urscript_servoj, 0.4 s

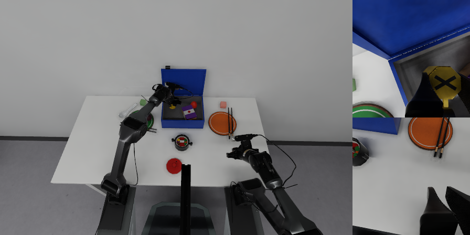R joints 11 37 -23 -2 46 4, 173 -272 149, 54 9 -83, 16 -99 0, 22. L joints -23 135 -119 2 52 -2, 521 51 92, 41 -18 -90, -41 -91 0, 43. Camera -194 15 988, 55 1 -83, 1 -100 -1
servoj([0.1924, 0.6537, -0.4018, -0.0435, 0.8029, 0.0656]) # right
rq_move(200) # right
servoj([-0.4100, 2.3485, -2.0824, 0.0306, 0.9082, -0.0420]) # left
rq_move(145) # left

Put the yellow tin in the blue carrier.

servoj([0.1862, 0.6436, -0.3967, -0.0654, 0.7902, 0.0952]) # right
rq_move(199) # right
servoj([-0.4168, 2.3607, -1.9839, 0.0327, 0.7652, -0.0462]) # left
rq_move(184) # left
